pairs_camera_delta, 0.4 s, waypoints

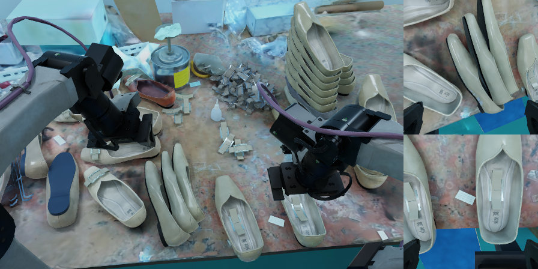R 209 126 630, 0 52 85, 100 -6 3, 89. L -156 22 652, 29 51 81, 96 -10 -28, 89. Camera 728, 0 -64 -77

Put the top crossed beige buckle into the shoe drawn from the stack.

R: position x=+0 y=-4 z=-3 rotation rx=+0.6 ry=-0.3 rz=+0.2 grip=+1 | L: position x=+0 y=+0 z=+0 rotation rx=+0.1 ry=+0.1 rz=+0.0 grip=+1
